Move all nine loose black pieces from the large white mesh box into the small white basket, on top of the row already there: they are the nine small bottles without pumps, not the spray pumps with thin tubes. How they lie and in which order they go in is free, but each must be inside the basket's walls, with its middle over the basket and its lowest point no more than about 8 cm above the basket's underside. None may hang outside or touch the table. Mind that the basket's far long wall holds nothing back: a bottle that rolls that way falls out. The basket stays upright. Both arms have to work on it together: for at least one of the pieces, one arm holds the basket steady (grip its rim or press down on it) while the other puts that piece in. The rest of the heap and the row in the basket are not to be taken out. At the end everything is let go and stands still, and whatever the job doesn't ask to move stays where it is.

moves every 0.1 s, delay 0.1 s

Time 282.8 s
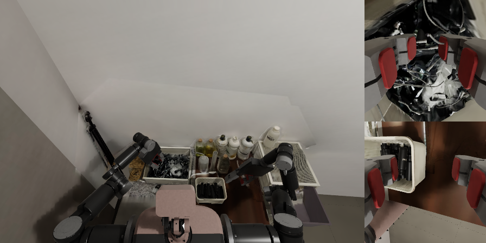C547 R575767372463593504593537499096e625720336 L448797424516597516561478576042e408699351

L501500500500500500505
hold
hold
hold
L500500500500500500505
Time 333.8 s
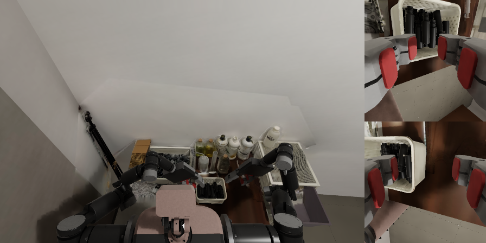C547 R575767372463593504593537499096e625720336 L518762364556583501583444498041e417715345

hold
hold
hold
hold
hold
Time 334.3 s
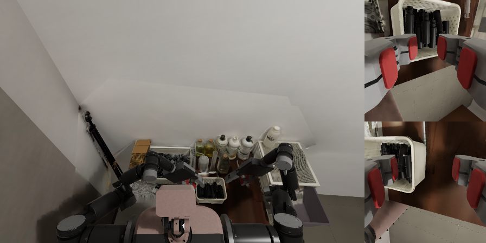C547 R575767372463593504593537499096e625720336 L518762364556583501583444498037e417715345

L500500500500500500505
hold
hold
hold
L500500500500500500505
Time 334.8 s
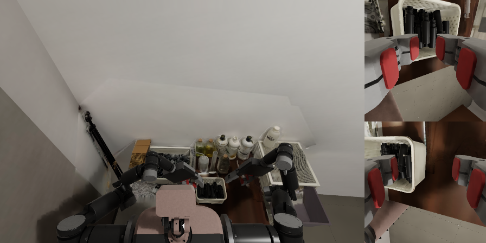C547 R575767372463593504593537499096e625720336 L518762364556583501583444498037e417715345

hold
R491501496500500496491
R482503492499500492491
R470505489499498488482 L500500500500500500506
R463506487499498485481
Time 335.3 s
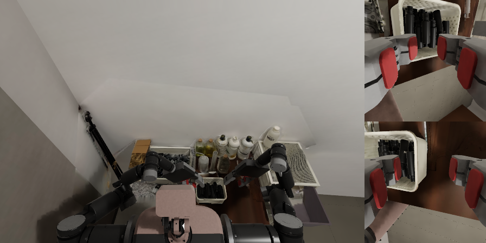C547 R570769369471596503596529497075e619719340 L518762364556583501583444498040e417715345

R460506486499497485485
R461506486499497485482
R469510490499498489494 L500500500500500500506
R477515494499498494500
R487516497
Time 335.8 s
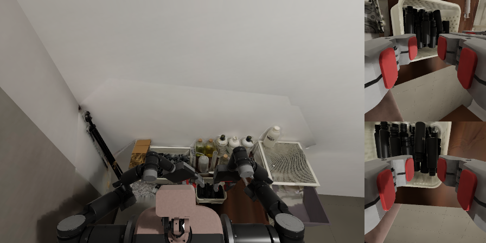C547 R552773363495600500600505501045e597714350 L518762364556583501583444498038e417715345

R491514498
R497508500 L500500500500500500508
R500503500
hold
hold
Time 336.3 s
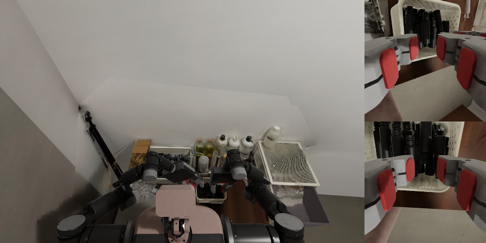C547 R549778363496600500600504501043e594716349 L518762364556583501583444498036e417715345

L500500500500500500505
hold
hold
hold
L500500500500500500505
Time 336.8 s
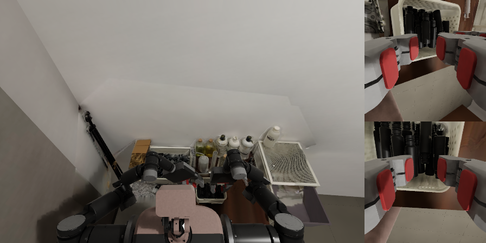C547 R549778363496600500600504501045e594716349 L518762364556583501583444498038e417715345

hold
hold
L500500500500500500505
hold
hold
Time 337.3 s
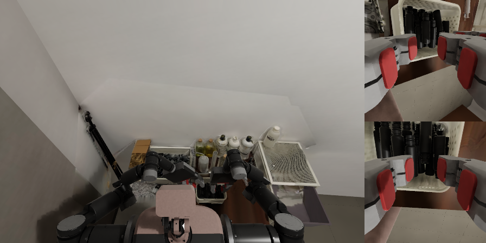C547 R549778363496600500600504501044e594716349 L518762364556583501583444498039e417715345

hold
L500500500500500500506
hold
hold
hold
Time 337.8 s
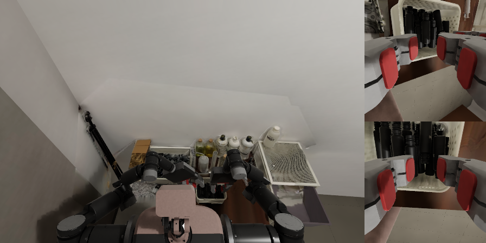C547 R549778363496600500600504501043e594716349 L518762364556583501583444498038e417715345

L500500500500500500507
hold
hold
hold
L500500500500500500506
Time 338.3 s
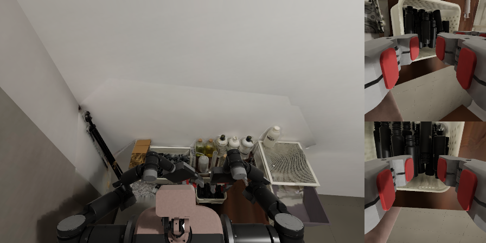C547 R549778363496600500600504501045e594716349 L518762364556583501583444498038e417715345

hold
hold
hold
L500500500500500500507
hold
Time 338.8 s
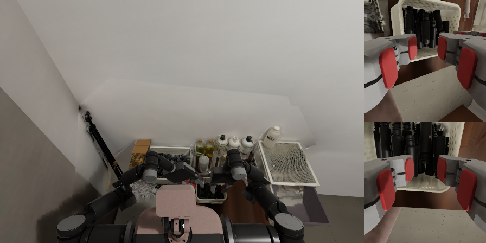C547 R549778363496600500600504501044e594716349 L518762364556583501583444498041e417715345

hold
hold
hold
hold
hold
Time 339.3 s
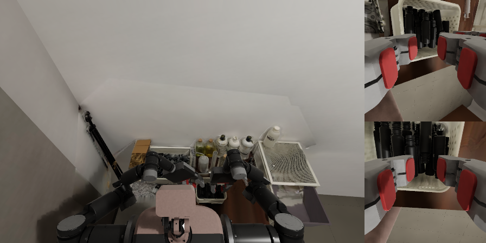C547 R549778363496600500600504501044e594716349 L518762364556583501583444498037e417715345

hold
hold
hold
hold
L500500500500500500505
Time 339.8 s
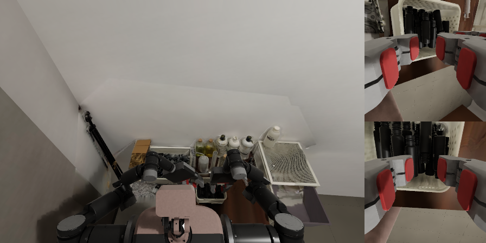C547 R549778363496600500600504501045e594716349 L518762364556583501583444498037e417715345

hold
hold
hold
L500500500500500500506
hold
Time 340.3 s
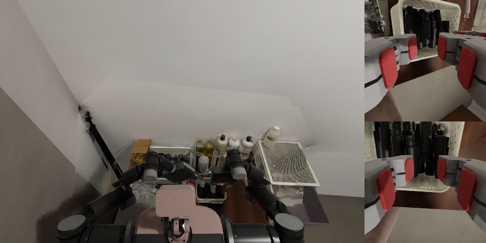C547 R549778363496600500600504501044e594716349 L518762364556583501583444498040e417715345

hold
hold
L500500500500500500507
hold
hold
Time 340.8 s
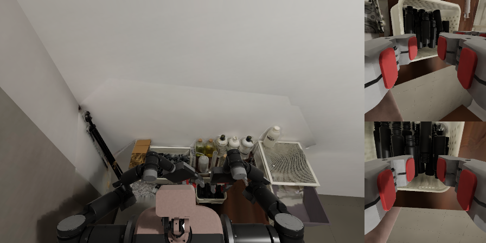C547 R549778363496600500600504501044e594716349 L518762364556583501583444498038e417715345

hold
L500500500500500500506
hold
hold
hold
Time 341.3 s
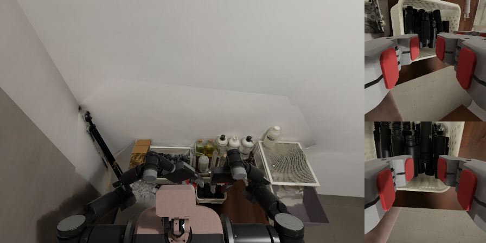C547 R549778363496600500600504501045e594716349 L518762364556583501583444498035e417715345

L500500500500500500505
hold
hold
L500500500500500500505
hold
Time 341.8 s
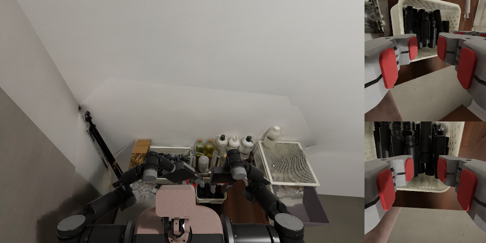C547 R549778363496600500600504501044e594716349 L518762364556583501583444498040e417715345

hold
hold
L500500500500500500505
hold
hold
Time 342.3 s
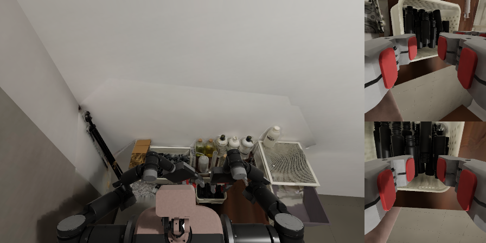C547 R549778363496600500600504501044e594716349 L518762364556583501583444498040e417715345

hold
L500500500500500500505
hold
hold
hold
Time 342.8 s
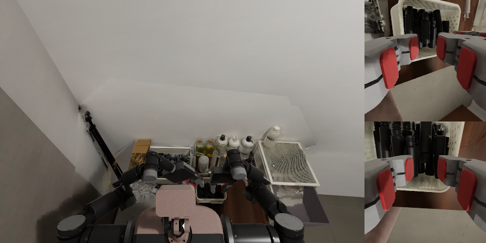C547 R549778363496600500600504501045e594716349 L518762364556583501583444498035e417715345

L500500500500500500507
hold
hold
hold
L500500500500500500506
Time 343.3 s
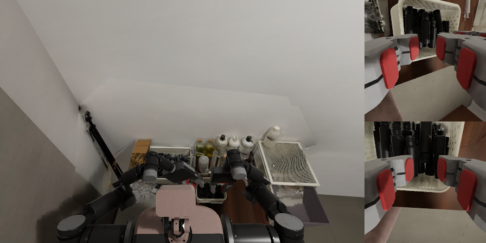C547 R549778363496600500600504501044e594716349 L518762364556583501583444498038e417715345

hold
R499501500500500500490
R499502500500500500487
R500502500
R500502501500500500508
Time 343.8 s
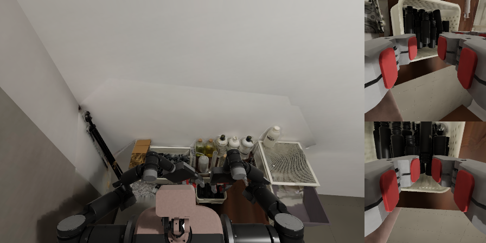C547 R549778363496600499600504501029e594717349 L518762364556583501583444498040e417715345

R499502501
R499502501 L500500501500500500505
R500503500e495506498
R499503500e494507497
R498503500
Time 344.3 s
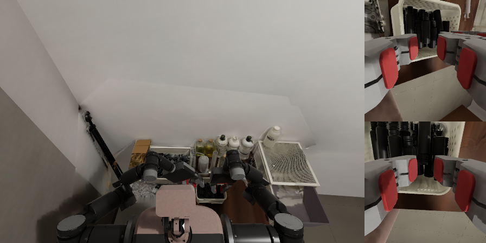C547 R549780363496600499600504501031e593718349 L518763364556583501583444498036e417715345

R499502501 L500500500500500500506
R500502500
R499502500
R499502501
R500503501501500500505 L500500500500500500507
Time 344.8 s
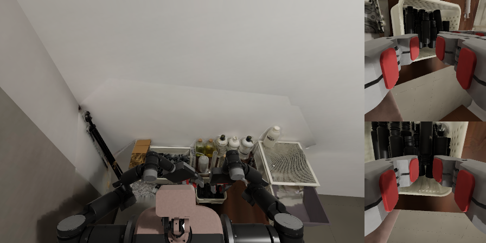C547 R549780363496600500600504501031e592719348 L518763364556583501583444498037e417715345

R500503500e495506498
R499502500e494505498
R498502500
R500502500 L500500500500500500506
R500502500
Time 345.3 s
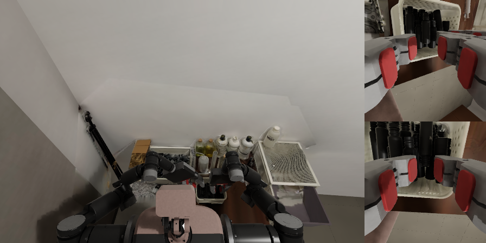C547 R549782364496600500600504501033e592721347 L518763364556583501583444498041e417715345

R499503500
R500503500
R500502500 L500500500500500500506
R500502500
R500503500
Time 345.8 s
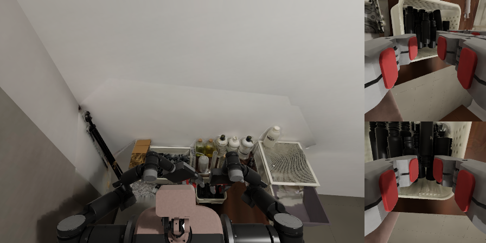C547 R549783364496600500600504500032e592722347 L518763364556583501583444498037e417715345

hold
Re495503499
Re495503499
R500500500
L500500500500500500505
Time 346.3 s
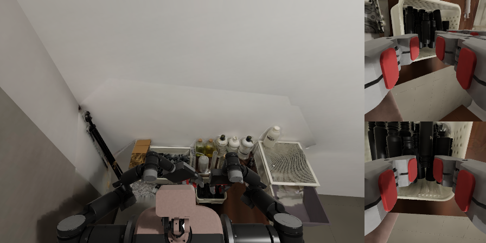C547 R549784364496600500600504501032e591723346 L518763364556583501583444498037e417715345

hold
hold
hold
L500500500500500500507
hold
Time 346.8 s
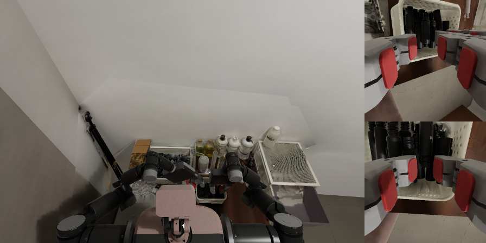C547 R549784364496600500600504501032e591723346 L518763364556583501583444498040e417715345

hold
hold
L500500500500500500505
R500501500500500500492
R500502500499500500492
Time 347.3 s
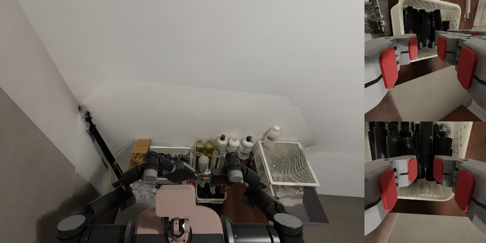C547 R549784364496600500600504501027e591723346 L518763364556583501583444498036e417715345

R499503500499500500495 L500500500500500500505
R500503500
hold
R500502500500500500495
R500502500500500500495 L500500500500500500507
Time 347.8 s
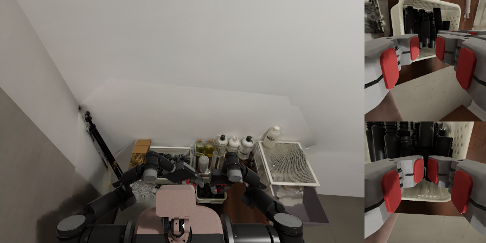C547 R549785364496600499600504501015e591724346 L518763364556583501583444498036e417715345

hold
R500500498
R500499496
R500499494e495505498 L500500500500500500506
R500499493e495505497
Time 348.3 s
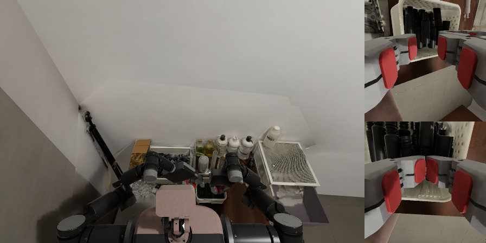C547 R549785363496600500600504501012e591724346 L518763364556583501583444498040e417715345

R499500490
R500501490
R500502492 L500500500500500500505
R499502494
R500501497
